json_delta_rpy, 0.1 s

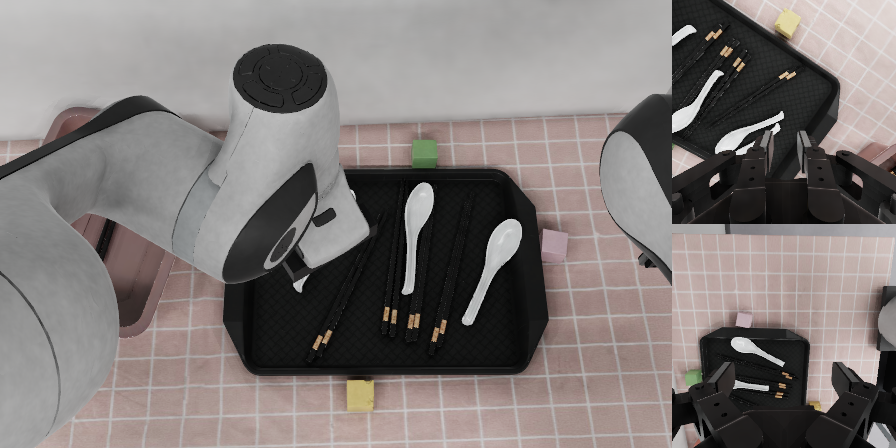R 327 -302 324, -2 0 -100, -100 2 2, 85. L 360 38 217, 1 1 -100, -49 87 0, 23. Camera 23 15 1026, 41 -2 -91, -6 -100 0

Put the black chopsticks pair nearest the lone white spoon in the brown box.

{"left": {"position": {"x": 4.7, "y": -23.6, "z": -12.7}, "rotation": {"roll": -0.1, "pitch": -0.2, "yaw": -5.9}}}
